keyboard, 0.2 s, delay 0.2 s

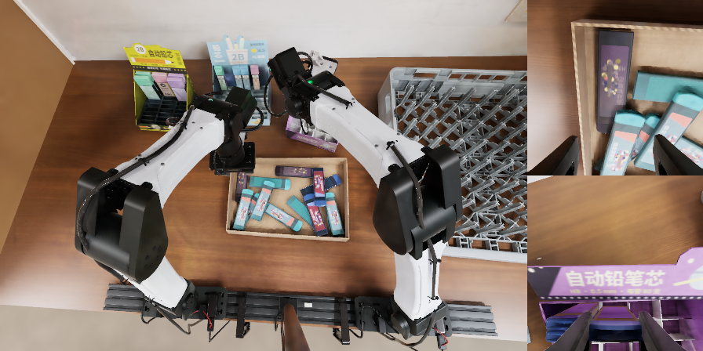R 86 600 444, 26 75 60, 91 2 -42, 30. L -114 658 280, -1 100 -1, 100 1 1, 44. Camera 750, -7 93 37, 100 7 0

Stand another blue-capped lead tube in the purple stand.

R> f1 x10 L> x1
